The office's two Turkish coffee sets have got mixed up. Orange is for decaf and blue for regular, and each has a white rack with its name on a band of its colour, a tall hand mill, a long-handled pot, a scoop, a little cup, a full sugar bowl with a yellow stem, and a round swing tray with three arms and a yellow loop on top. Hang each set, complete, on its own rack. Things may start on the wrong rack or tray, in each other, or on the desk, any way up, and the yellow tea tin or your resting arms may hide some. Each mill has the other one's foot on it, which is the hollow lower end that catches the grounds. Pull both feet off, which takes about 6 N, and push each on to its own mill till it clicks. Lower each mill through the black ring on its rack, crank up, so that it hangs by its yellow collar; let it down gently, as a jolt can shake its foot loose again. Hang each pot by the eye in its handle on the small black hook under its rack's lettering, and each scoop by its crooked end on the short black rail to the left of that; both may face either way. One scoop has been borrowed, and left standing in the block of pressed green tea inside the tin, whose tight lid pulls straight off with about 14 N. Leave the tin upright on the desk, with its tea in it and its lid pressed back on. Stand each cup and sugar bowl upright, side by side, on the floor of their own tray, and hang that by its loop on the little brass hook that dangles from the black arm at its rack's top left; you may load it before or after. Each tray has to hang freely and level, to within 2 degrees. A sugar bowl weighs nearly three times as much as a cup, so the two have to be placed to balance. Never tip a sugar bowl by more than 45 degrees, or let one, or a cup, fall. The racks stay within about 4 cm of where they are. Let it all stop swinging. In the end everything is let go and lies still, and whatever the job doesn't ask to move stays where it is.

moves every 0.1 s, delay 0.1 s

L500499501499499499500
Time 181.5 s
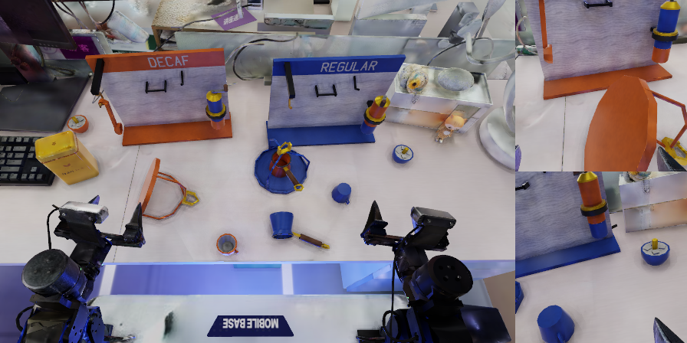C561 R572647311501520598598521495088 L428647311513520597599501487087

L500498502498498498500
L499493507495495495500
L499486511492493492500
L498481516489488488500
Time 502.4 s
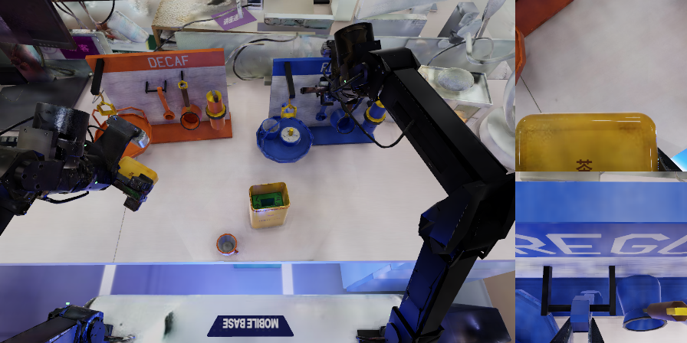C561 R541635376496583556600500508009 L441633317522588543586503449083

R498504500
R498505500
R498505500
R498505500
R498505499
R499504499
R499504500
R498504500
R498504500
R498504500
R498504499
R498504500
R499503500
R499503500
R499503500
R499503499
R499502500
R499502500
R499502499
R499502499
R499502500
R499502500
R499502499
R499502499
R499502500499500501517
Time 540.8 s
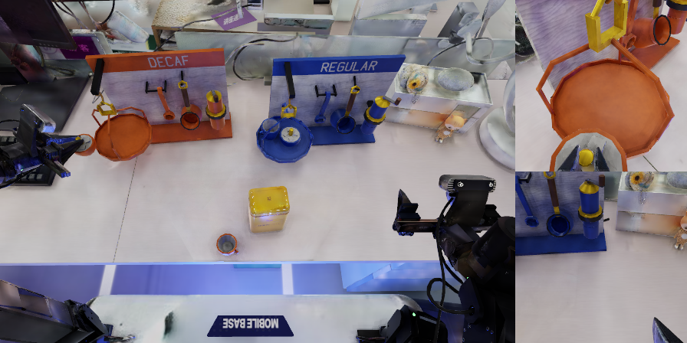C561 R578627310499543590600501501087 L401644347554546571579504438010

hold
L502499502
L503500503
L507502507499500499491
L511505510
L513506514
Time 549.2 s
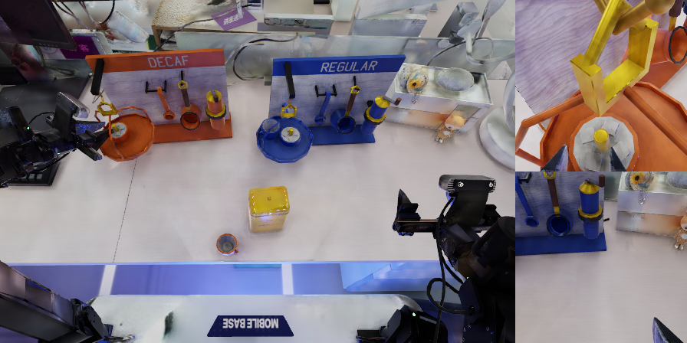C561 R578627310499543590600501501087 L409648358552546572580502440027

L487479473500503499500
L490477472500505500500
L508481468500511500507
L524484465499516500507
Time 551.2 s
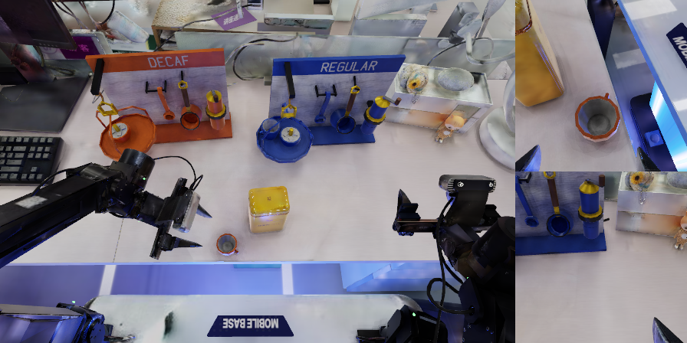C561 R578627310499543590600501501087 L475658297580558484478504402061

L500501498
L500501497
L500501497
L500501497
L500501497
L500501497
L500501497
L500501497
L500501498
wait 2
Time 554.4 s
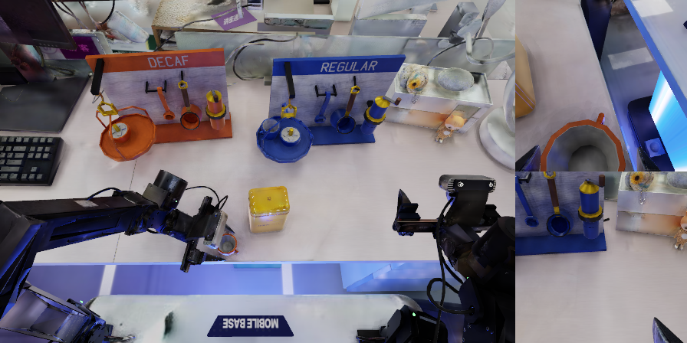C561 R578627310499543590600501501087 L486673294580558482477501403062

L500501501501500500468
L500501502501500500481
L500501501501500500484
L500501501501500500484
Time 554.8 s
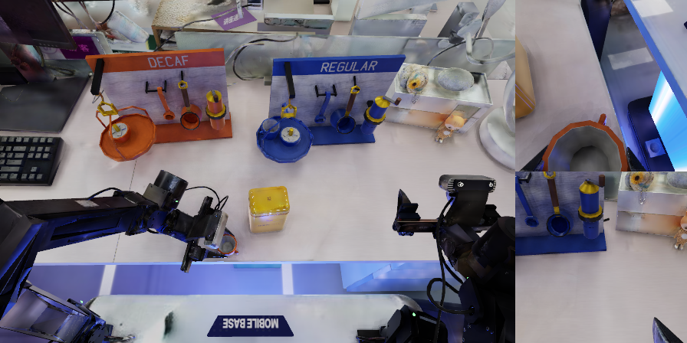C561 R578627310499543590600501501087 L487674294580558482477501403047

L500501501501500500484
hold
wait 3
L500499501
L500497501
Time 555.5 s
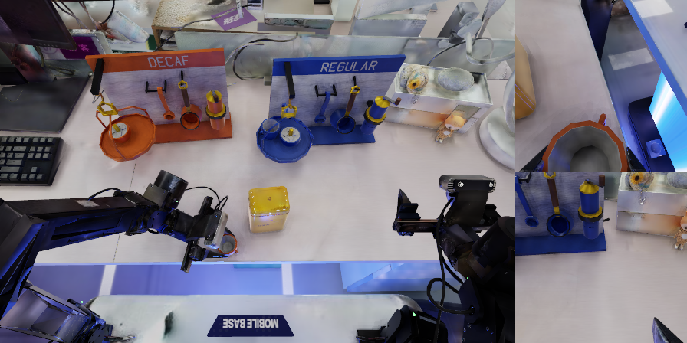C561 R578627310499543590600501501087 L487674294580558482477501403047

L500489501
L500481501501500500490
L498475504500496498490
L496475506499491498490
L490480512498482499490
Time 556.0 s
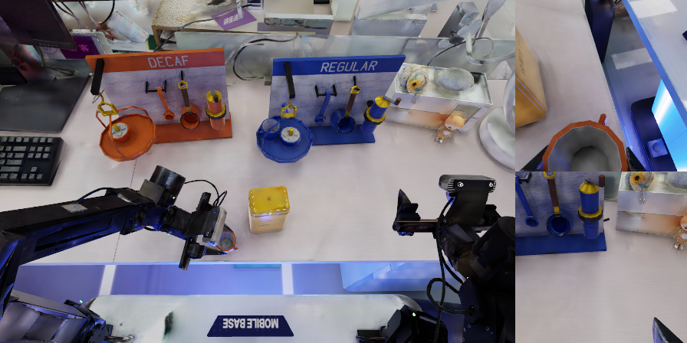C561 R578627310499543590600501501087 L486668295580558485480503402047

L486485518497475499490
L484488525497470499490
L484487528498468498490
L483487529499467498490
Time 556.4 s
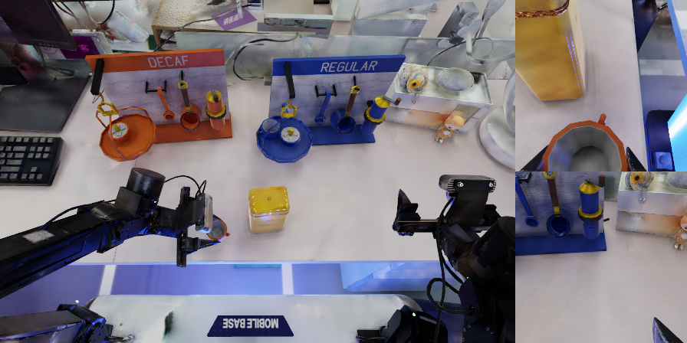C561 R578627310499543590600501501087 L479663303580558513516500401047

L483487529499467498490
L482486529499466498490
L482486529499466498490
L481486529500466498490
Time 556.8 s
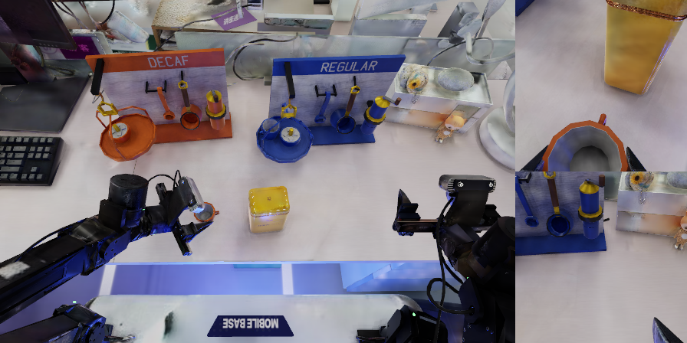C561 R578627310499543590600501501087 L473661311570559540551499414047

L481487529500466498490
L480486529500466497490
L479485529500466497490
L479482529501465497490
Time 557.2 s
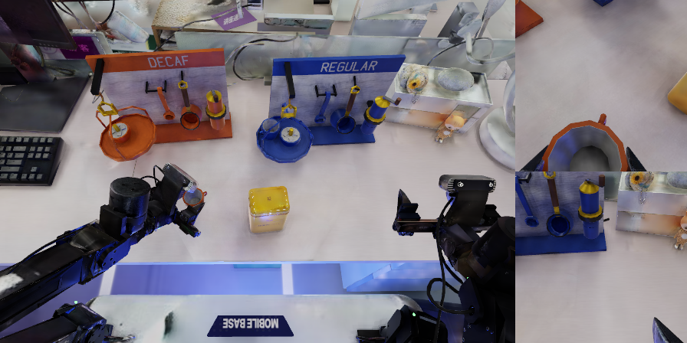C561 R578627310499543590600501501087 L465659320547561564581498442047

L479484529501465498490
L478487527500465498490
L477486526500465498490
L477485525501465498490
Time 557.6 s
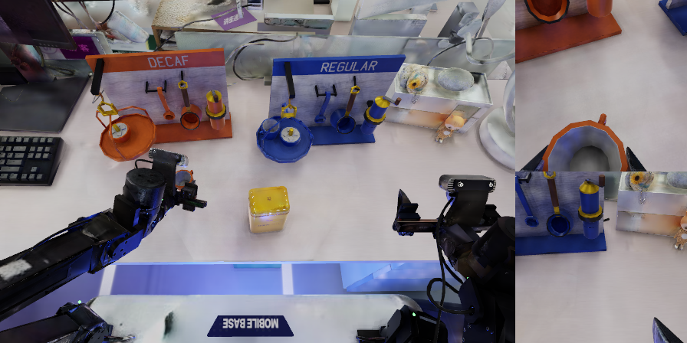C561 R578627310499543590600501501087 L457655331513562577599498485047

L476486525501465498490
L476487524501465498490
L476487523501465499490
L475487521501465499490
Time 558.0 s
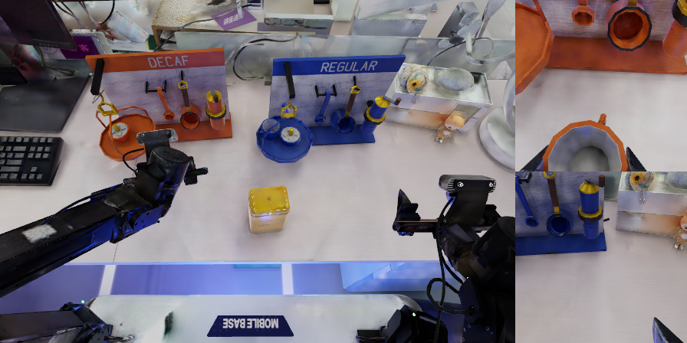C561 R578627310499543590600501501087 L450652338485563576598497522047

L474488520500465500490
L474488519500465500490
L473487518500465501490
L474488515501468501490
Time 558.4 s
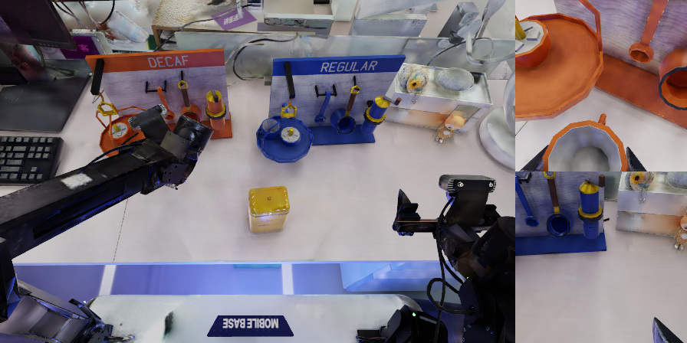C561 R578627310499543590600501501087 L443649347456565563581498559047

L476488512501471502490
L481490506501479502490
L486491502501487503490
L491491500502493503490
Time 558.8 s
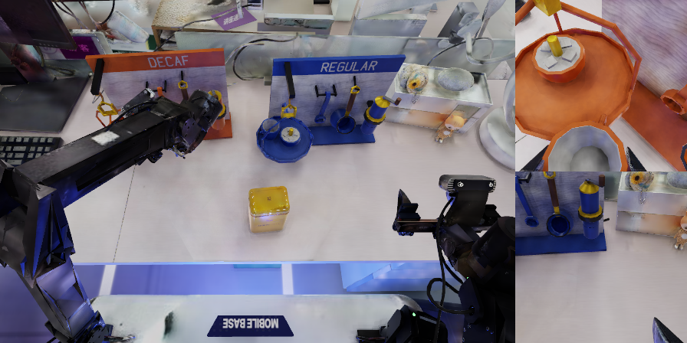C561 R578627310499543590600501501087 L437648351439566544558499581047

L493491500502497503490
L494492500502498503490
L495492501502499503490
L495492501502499503490
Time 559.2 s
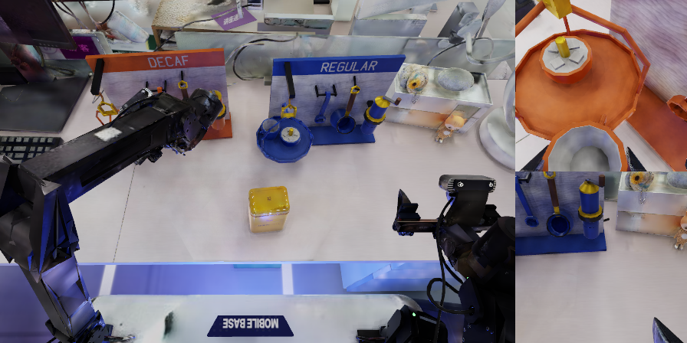C561 R578627310499543590600501501087 L437648351438566543557499582047

L495492501502499503490
L495491501502499503490
L495492501502499503490
L496493501502499502490
L496494501
L496494501
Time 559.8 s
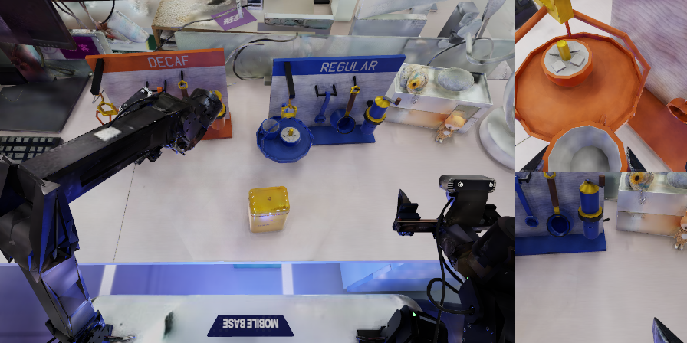C561 R578627310499543590600501501087 L436647351438565543556499583047

L497494501
L497494500
L497494500
L497494501
L497494501
L497494501
L497494500
L497494500
L498495500
L498495500
L498495500
L498495500
L498495500
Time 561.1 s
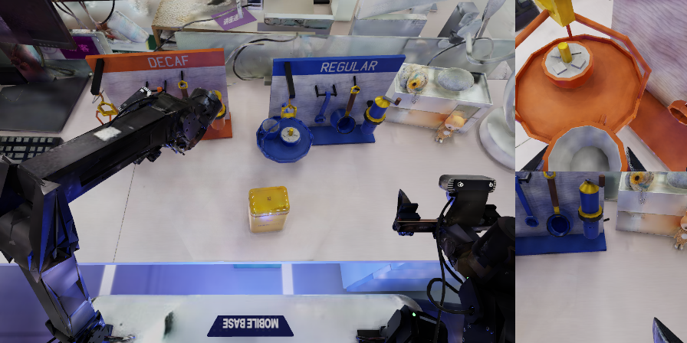C561 R578627310499543590600501501087 L436647351437564543556499583047

L499496500
L499497500
L500498500
hold
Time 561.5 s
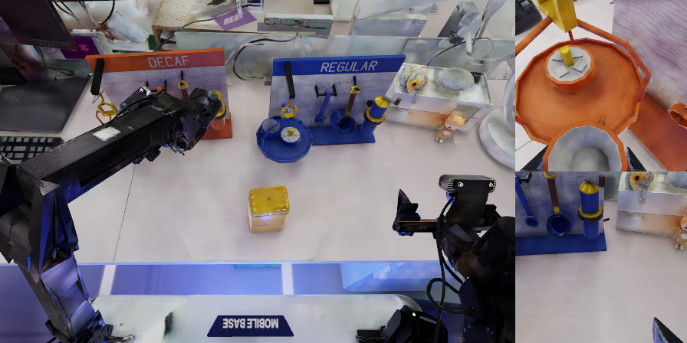C561 R578627310499543590600501501087 L435646351436564544556499583047

L499499501
L497499502501499499490
L493500506
L490501509502498497490
L488503511502499497490
L487505511
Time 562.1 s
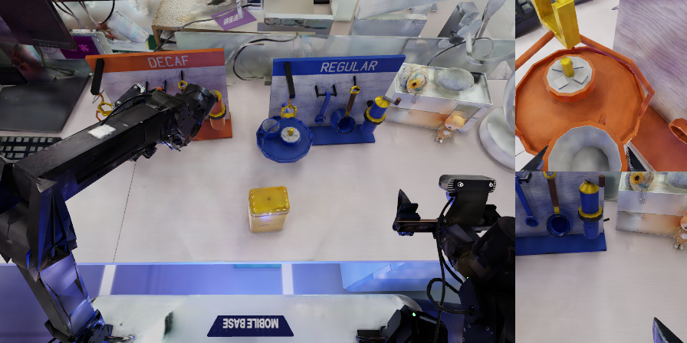C561 R578627310499543590600501501087 L431646354436563544553495585047

L487506512
L488505512
L493504508
L497507505
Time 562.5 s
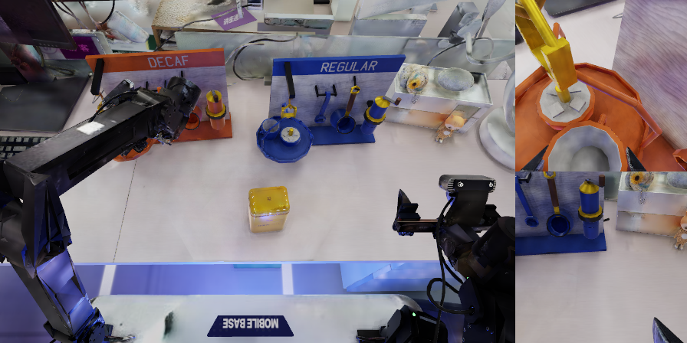C561 R578627310499543590600501501087 L426647358436563544553495585047

L499509504
L500510503
L501511502
L503513501
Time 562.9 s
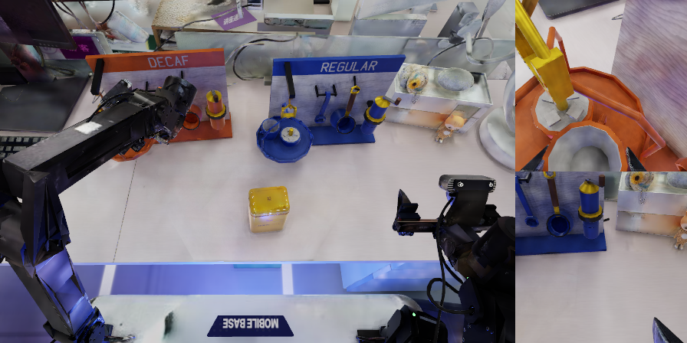C561 R578627310499543590600501501087 L425648359436563544553494585047

L503513501
L503512501
L503512501
L503510502
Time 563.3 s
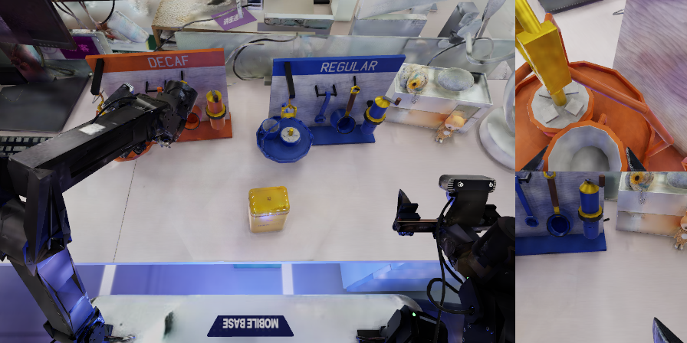C561 R578627310499543590600501501087 L425651358436563544553494585047

L503509501
L503507501
L503506501
L503505501
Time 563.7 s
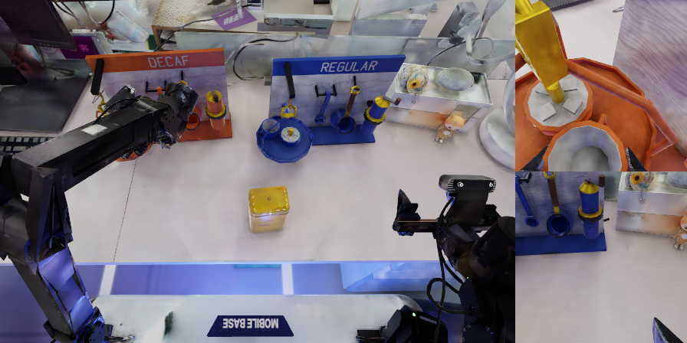C561 R578627310499543590600501501087 L425652359436563544553494585047

L503505501
L503505501
L503505501
L503505501
L502503501
L501502500
hold
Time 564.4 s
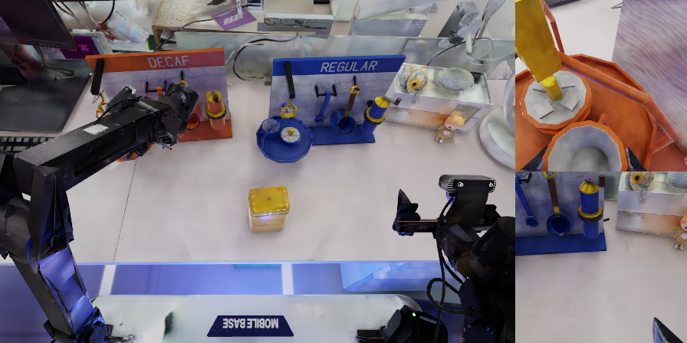C561 R578627310499543590600501501087 L426653359437564544554495584047

hold
hold
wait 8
L501501500500500499514
L501500500500500499514
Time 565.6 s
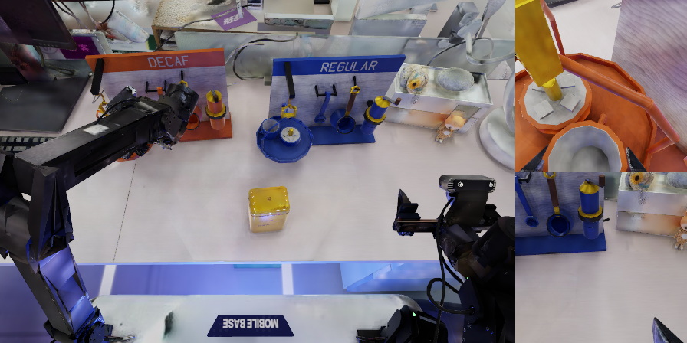C561 R578627310499543590600501501087 L426653359437564544554495584048

L500500500500500500511
L498498500
L498498500
L498497501
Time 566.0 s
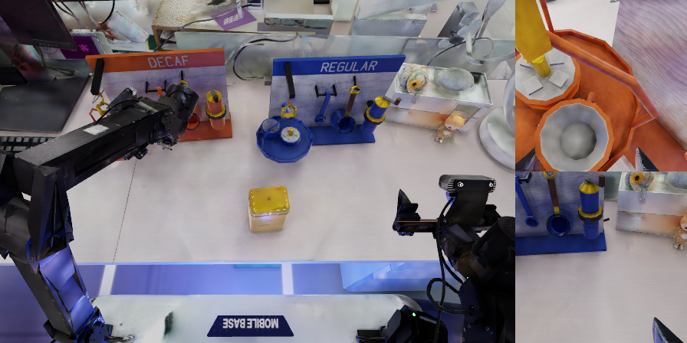C561 R578627310499543590600501501087 L426654359439566544554495584060

L498497501
L500495500
L501493499
L506487495
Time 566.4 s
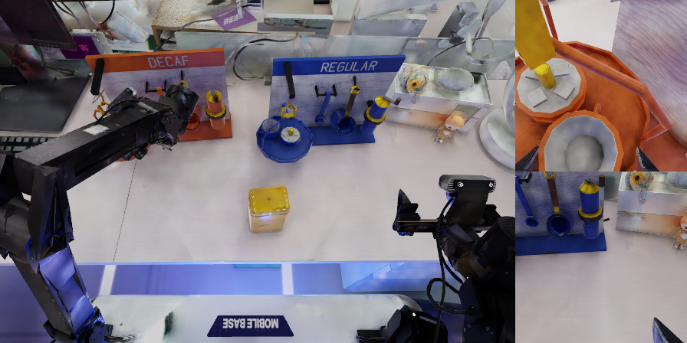C561 R578627310499543590600501501087 L426654358439566544554495584060

L511480493
L518473488501501501500
L522469484501502502500
L532470479499506502500
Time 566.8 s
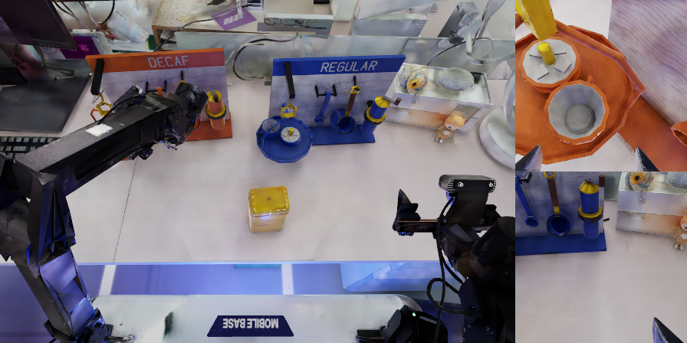C561 R578627310499543590600501501087 L433649355440567544556496583060

L539472475496510501500
L545475472494513501508
L549478469493515500508
L551482467493516500508
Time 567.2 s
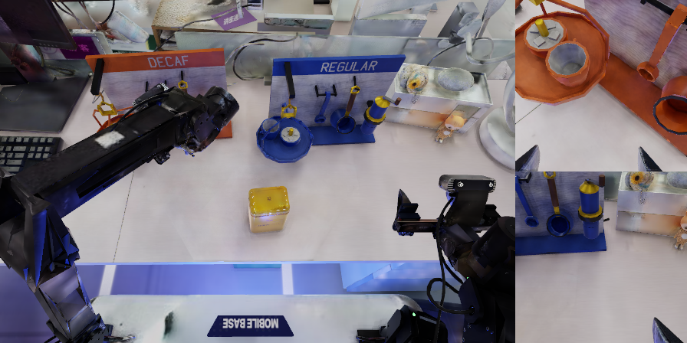C561 R578627310499543590600501501087 L450640346447570548568501573065

L551484467492516500500
L550487467492517501506
L551492466491517502505
L551496466491518503507
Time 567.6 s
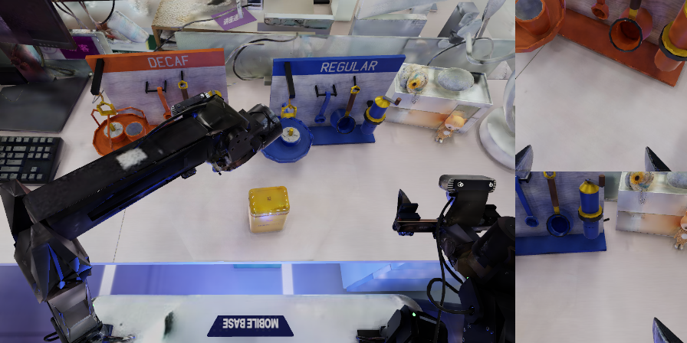C561 R578627310499543590600501501087 L472635334460576552583506555073

L551498466491519503505
L550502466491520503507
L550505466490521504505
L544507469491519504506
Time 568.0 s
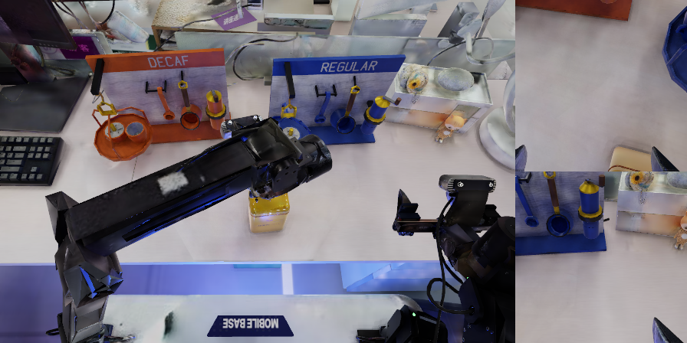C561 R578627310499543590600501501087 L493636321472582550594513531081

L537507472492517504500
L523504482495512503500
L513502490498508503500
L504499497500504502500
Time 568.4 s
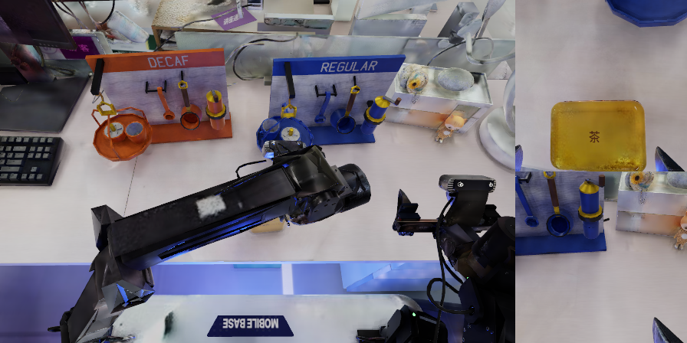C561 R578627310499543590600501501087 L507639311480586547598518510085

hold
L498498501
L498498501
L499497502
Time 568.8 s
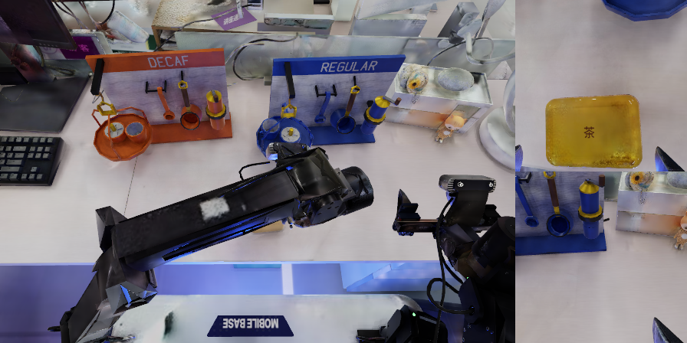C561 R578627310499543590600501501087 L507640311479586546598519508085

L499496502
L499496502
L499497502
L499497502
L499497502
L499497502
L499497502
L498497501
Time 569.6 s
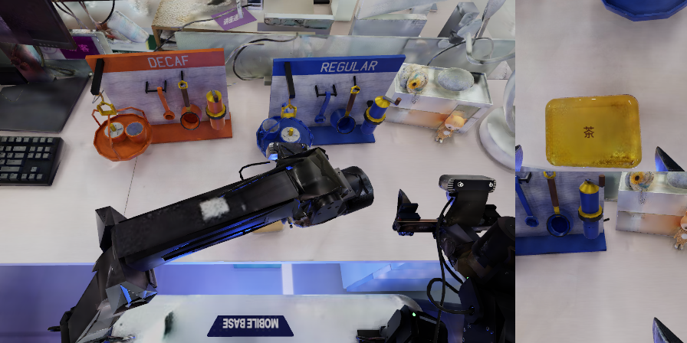C561 R578627310499543590600501501087 L508640311480586547598519508085

L498498501
L499498501
L499498501
L499498501
L499498502
L499498502
L499498501
L499498501
L499498501
L499499501
L499499501
L499498502
L499499502
L499500503
L499503505501499501500
L499505507
L499508508501498501500
L499509508
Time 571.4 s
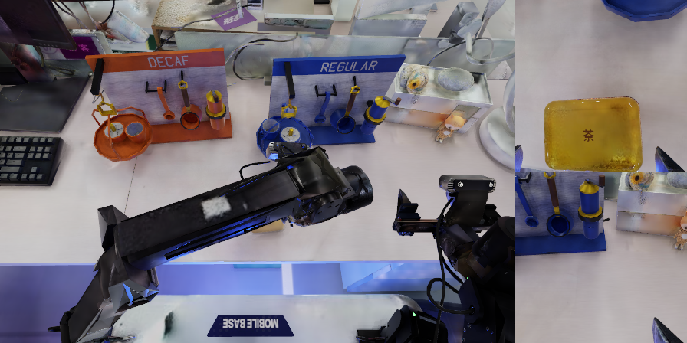C561 R578627310499543590600501501087 L507641312479586546598519509085

L499510506
L500510504
L499508503
L498506502
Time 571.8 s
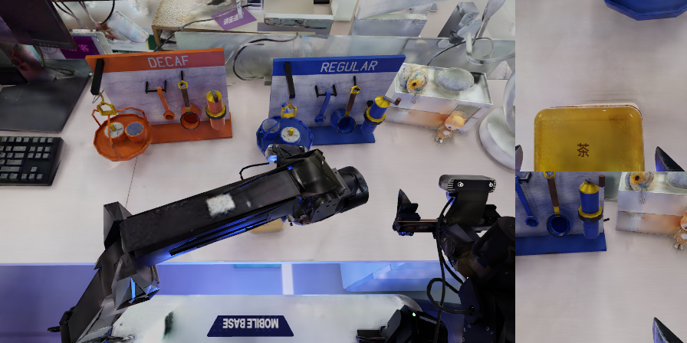C561 R578627310499543590600501501087 L507645313478586546597520509085

L495501502501499498500
L494498502502499498500
L495498502502499495500
L496500501502500492500
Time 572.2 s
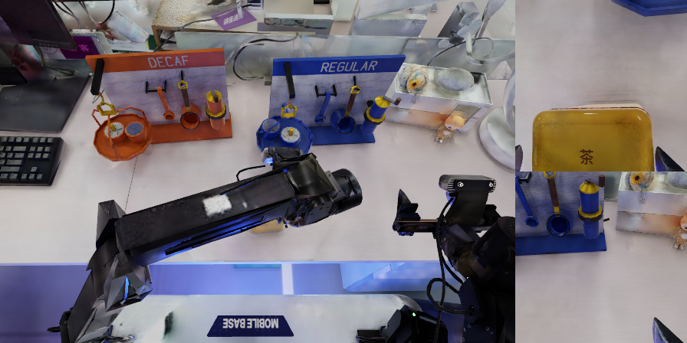C561 R578627310499543590600501501087 L505647313479586546598518510085

L498502501502500490500
L500503502502500488500
L503505502502500490500
L505505502501500492500
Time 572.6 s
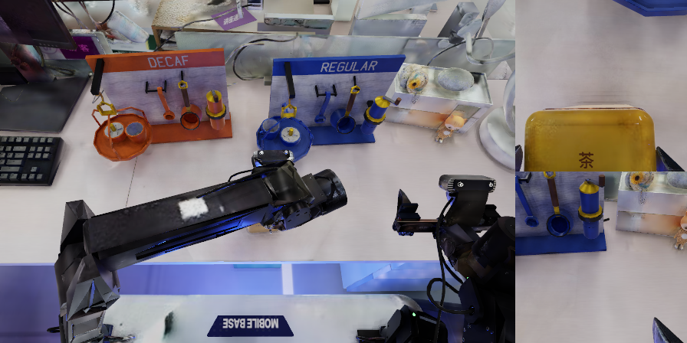C561 R578627310499543590600501501087 L504649313488587548599508510085

L505503501501500495500
L504501501500500496500
L504501501
L504501500
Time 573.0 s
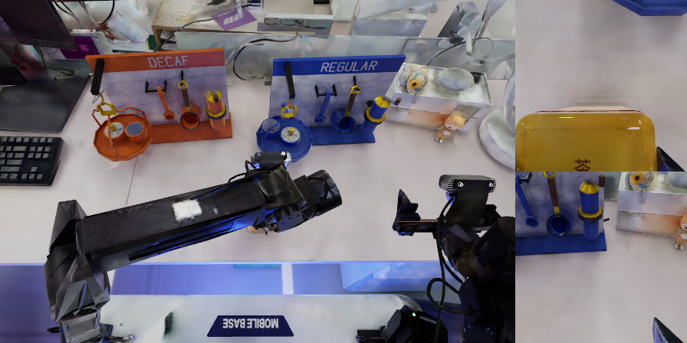C561 R578627310499543590600501501087 L505651313491587548599504510085

L504500500
L503499500500500498483
L503499500500500498483
L503499500500500498486
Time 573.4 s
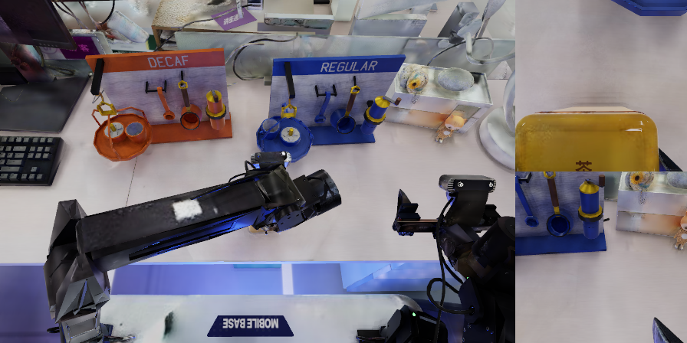C561 R578627310499543590600501501087 L505651313492587548599504510083

L503499500500500498486
L503499500500500498486
L503499500
L503499500
L502500500
hold
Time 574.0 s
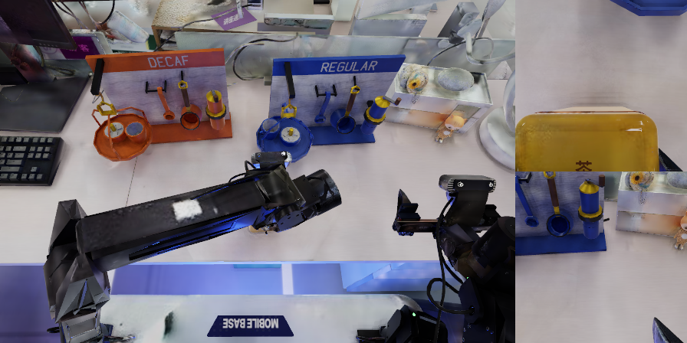C561 R578627310499543590600501501087 L505651314492587548599503510083

L502499500
L502499500
hold
hold
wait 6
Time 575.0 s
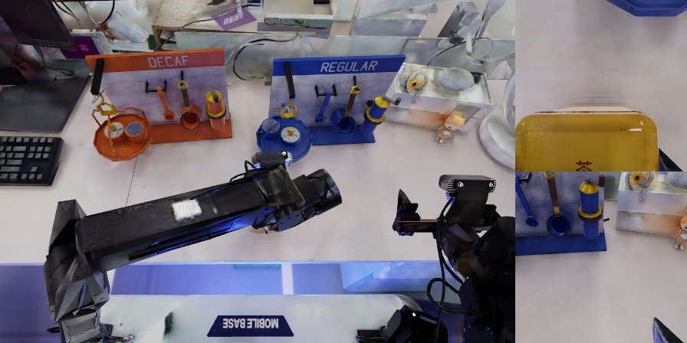C561 R578627310499543590600501501087 L506651314493587548599502510083

hold
L500498500
L500496500
L499489501
L498482502502500501490
L487478502503499502490
L476477501503498503490
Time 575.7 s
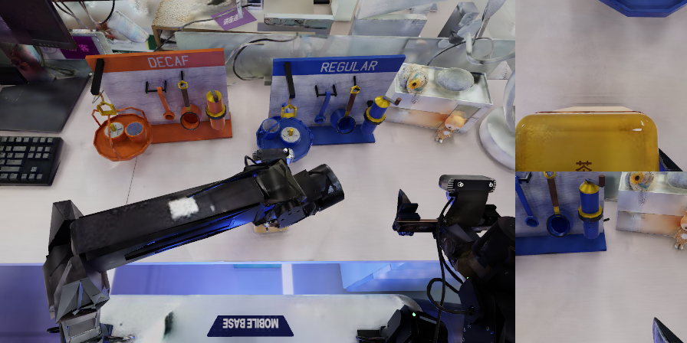C561 R578627310499543590600501501087 L507648313496588546600500510083

L457482498503497504490
L442490497503496505490
L433496497503496505490
L431496498503496503490
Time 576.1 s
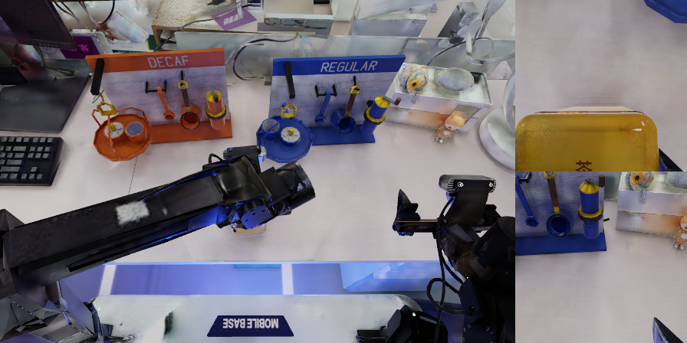C561 R578627310499543590600501501087 L491643310493589546599501514083

L431496501503496503490
L432497502503496503490
L432499503503496503490
L432499504502497503490
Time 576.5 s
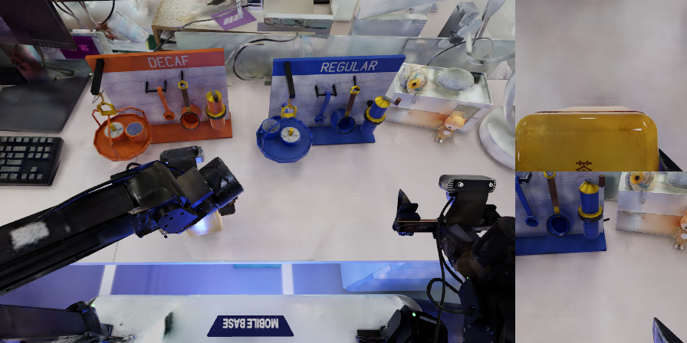C561 R578627310499543590600501501087 L465643309490588546598500521083

L434498507502497504490
L437498509502498504490
L441498511502498504490
L444498512501499504490
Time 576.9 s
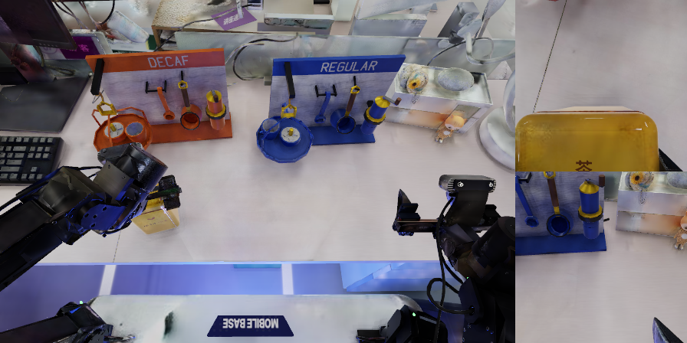C561 R578627310499543590600501501087 L440642310486588546596500528083

L447498513501500504490
L449498514501500504490
L449498516501500503490
L447498519501500503490
